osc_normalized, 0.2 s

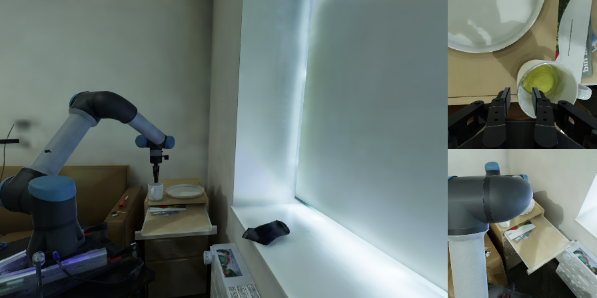R 630 337 138, -6 -6 -100, -65 -76 9, 30. Camera -222 -850 523, 79 60 -13, 61 -79 2

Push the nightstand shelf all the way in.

[-0.097, -0.231, 0.090, 0.009, -0.009, 0.001, 0.29]
